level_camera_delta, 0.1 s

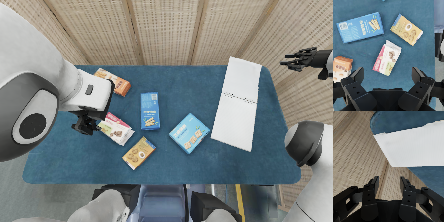R 614 559 492, -45 69 57, -64 20 -74, 40. L -205 419 147, 0 100 4, -15 3 -99, 85. Camera 748, 0 94 35, 100 0 0

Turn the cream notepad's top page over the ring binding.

R502458458498497500499
